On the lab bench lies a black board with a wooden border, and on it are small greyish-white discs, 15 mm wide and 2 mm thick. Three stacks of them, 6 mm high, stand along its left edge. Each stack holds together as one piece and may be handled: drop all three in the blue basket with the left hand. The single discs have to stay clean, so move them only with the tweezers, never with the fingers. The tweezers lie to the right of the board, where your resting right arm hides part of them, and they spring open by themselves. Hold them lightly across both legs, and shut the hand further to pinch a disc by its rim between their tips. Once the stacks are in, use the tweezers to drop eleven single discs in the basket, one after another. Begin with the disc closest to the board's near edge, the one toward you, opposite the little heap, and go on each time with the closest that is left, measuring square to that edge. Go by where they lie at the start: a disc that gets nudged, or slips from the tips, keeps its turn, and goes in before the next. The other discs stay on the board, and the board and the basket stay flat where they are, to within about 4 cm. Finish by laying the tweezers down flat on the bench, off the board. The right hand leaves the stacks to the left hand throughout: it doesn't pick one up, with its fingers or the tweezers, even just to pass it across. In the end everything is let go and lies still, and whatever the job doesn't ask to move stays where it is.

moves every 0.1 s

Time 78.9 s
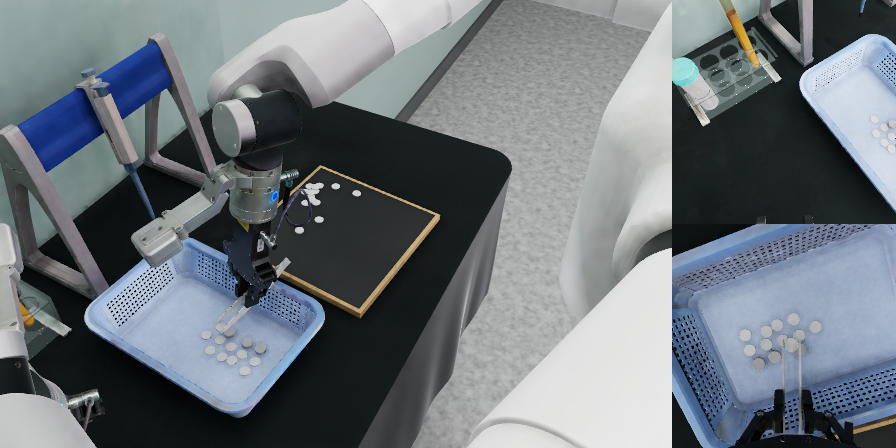C543 R472664388488599490438500579016e543566430 L432650335479587545591500542035e496562251

R500500500501500500505
R507492513
R515484525
R521473542
R526468548
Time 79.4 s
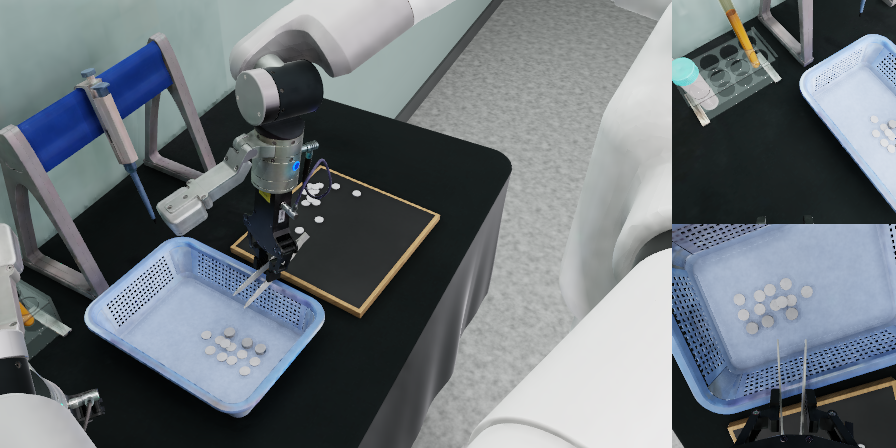C543 R479658398488599490438501578022e549561440 L432650335479587545591500542035e496562251

R530477555e535466536
R532489557e536472532
R534502560
R533510559
R535514557499501500500
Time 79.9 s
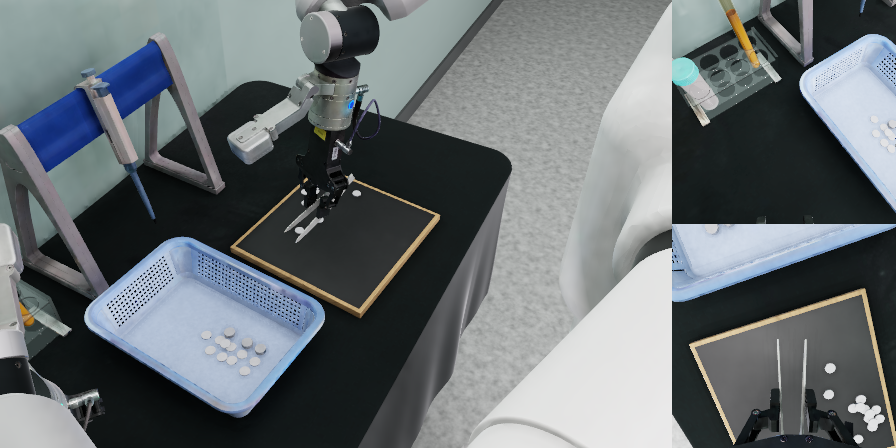C543 R495657426487599490437500578022e567552456 L432650335479587545591500542035e496562251

R535514557
R534515558e542511525
R534515557e543516523
R534516553498502501500
R534516554
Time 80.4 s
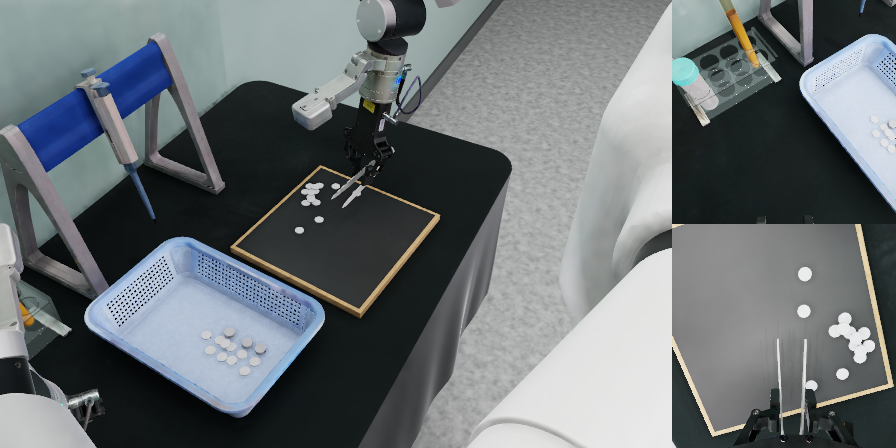C543 R512665454486598488437501578022e586556466 L432650335479587545591500542035e496562251

R531514549
R524510542e529517508
R512504524e520515506
R503502507
hold
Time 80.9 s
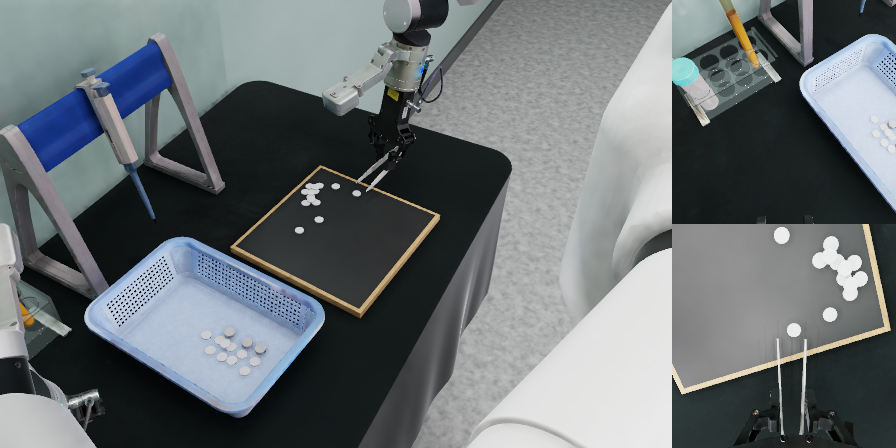C543 R521668467487598489438501578022e595560469 L432650335479587545591500542035e496562251

hold
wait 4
R496505498
R492510495
R493510495
R496508497
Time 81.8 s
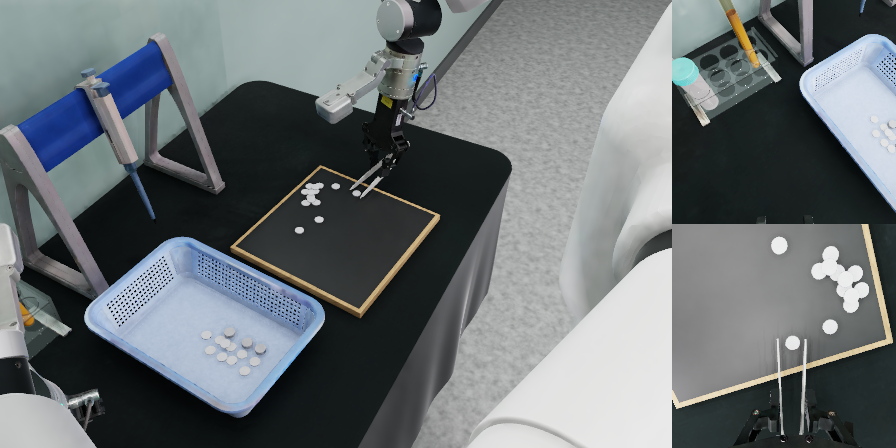C543 R518671466486598489438501579022e593562469 L432650335479587545591500542035e496562251

R499504499e502508501
Re504507501
R501501500499501501478
R501501500500500500478
R501501501500500500485
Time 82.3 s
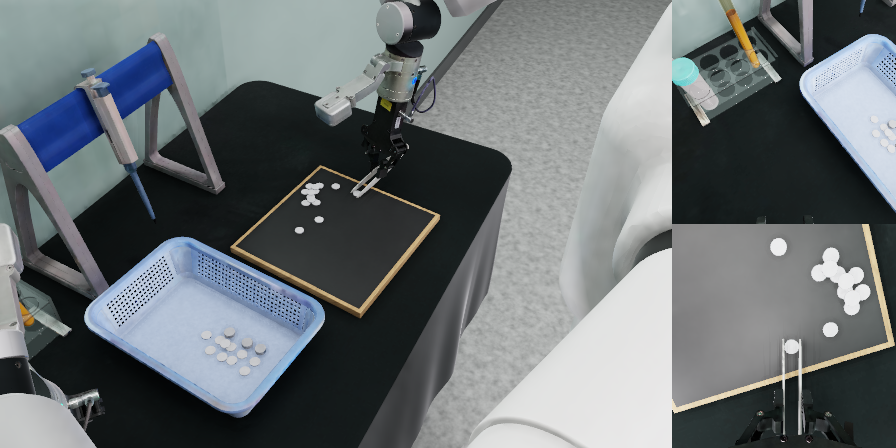C543 R518672465486598489438500579016e593564469 L432650335479587545591500542035e496562251

R500501500500500500485
R500501500500500500485
hold
R496488492
R492476484
R478472464501499500490
R470477450502499499490
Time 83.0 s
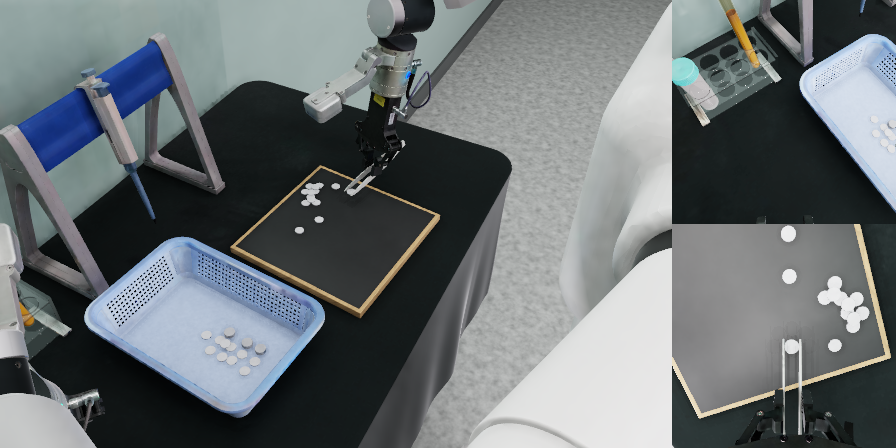C543 R513665456488599490439501580016e590562468 L432650335479587545591500542035e496562251

R466480439501498499490
R467482440501499499490
R468483440501498499490
R468483439501498499490
R468483440501499499490
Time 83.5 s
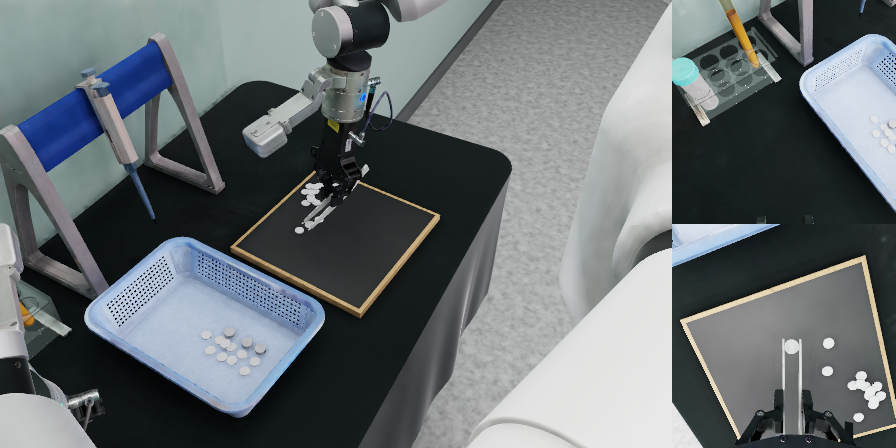C543 R497656427491599493439500579016e571562460 L432650335479587545591500542035e496562251

R468483440501499498490
R468491440
R467498439
R471515442e459506456
R471527446e462512452
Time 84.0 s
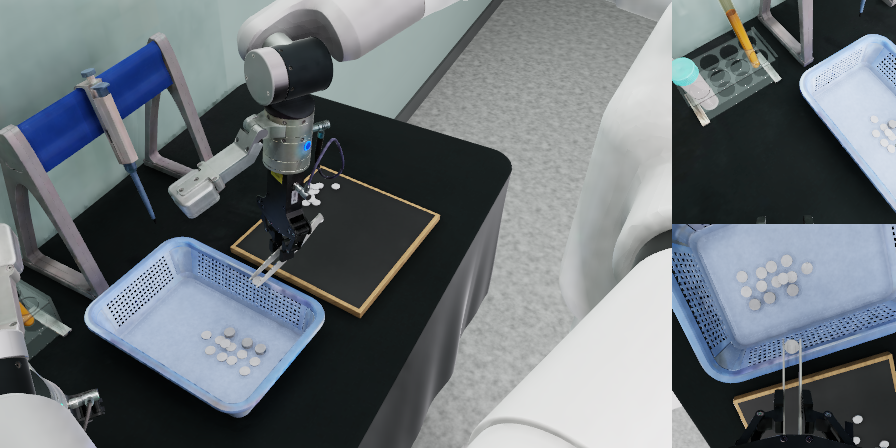C543 R481656397492599493439501579016e550566442 L432650335479587545591500542035e496562251

R478529457
R483524465
R491514482
R498506494e495498491
Re498495497
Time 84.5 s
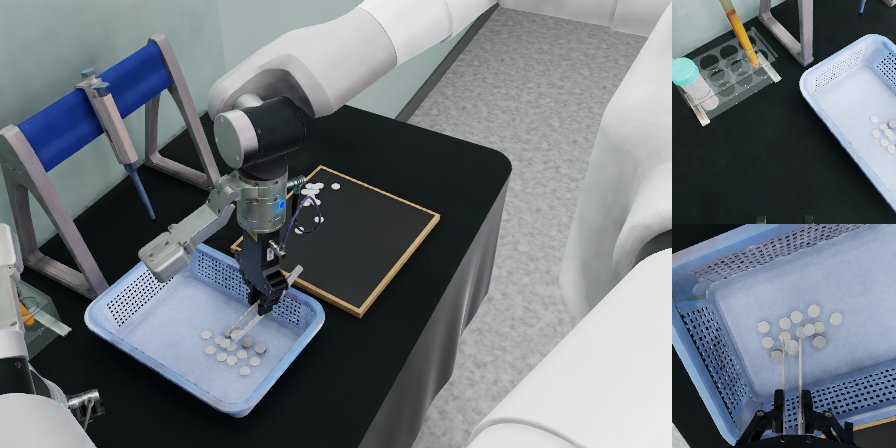C543 R476664385493599492439502579016e542571429 L432650335479587545591500542035e496562251

R498498502
R498498501
R499499501
hold
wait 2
R500500500500500500514
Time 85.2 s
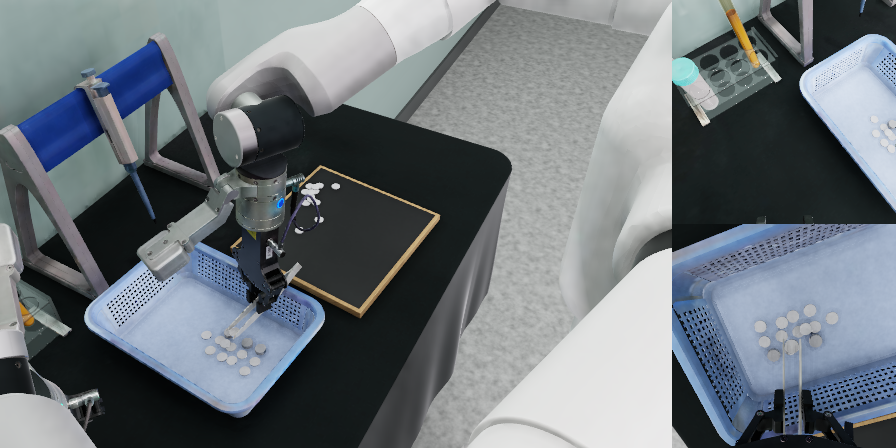C543 R476664385492599493438501579016e542569430 L432650335479587545591500542035e496562251

R500500500501500500505
R507492512
R515485523e511474521
R521476540e521463533
R526470551
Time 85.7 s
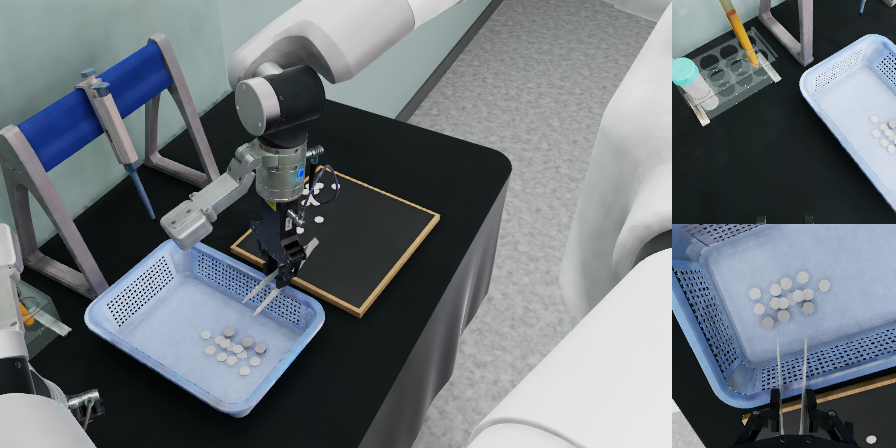C543 R483657395493600494438501578022e548561438 L432650335479587545591500542035e496562251

R531478555
R533488555
R535501554497503503500e546481538
R535508553495504507500e553487538
R539511556496505507500
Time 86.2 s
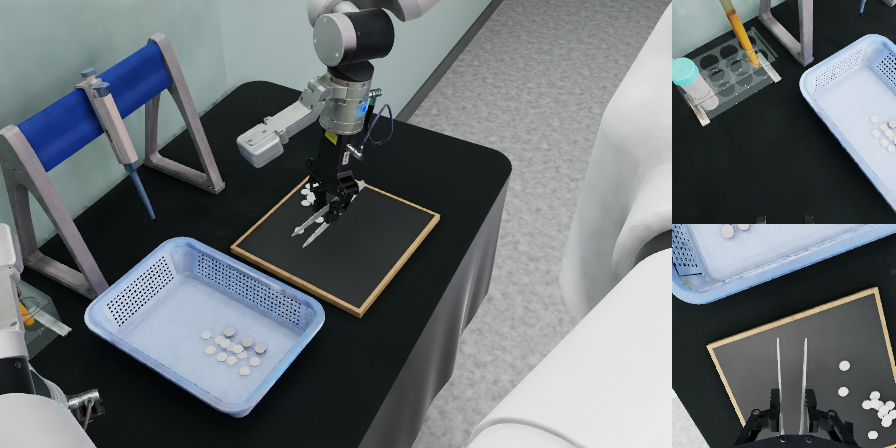C543 R499655422485598490440499580022e571552458 L432650335479587545591500542035e496562251

R539512554495505506500
R538512553495505506500
R538512553495505506500e568519522
R538512552495505506500e569524517
R538513551494506507500
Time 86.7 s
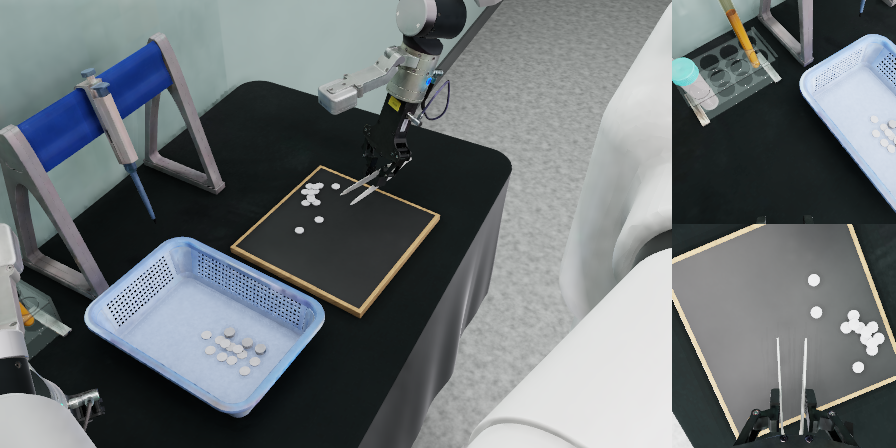C543 R517660449472594483445499583022e602558469 L432650335479587545591500542035e496562251

R538513551494506507500
R539514554495506506500
R537515554496506507500e547521495
R536517554495507507500e539521493
R527530536496506504500
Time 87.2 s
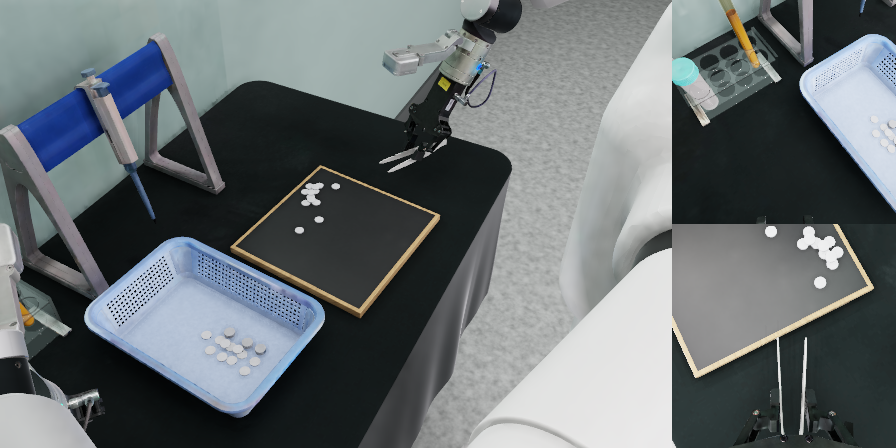C543 R534668473458588477452500588022e624566468 L432650335479587545591500542035e496562251

R516541520
R507532504
R505519501
R502508500
R502504501
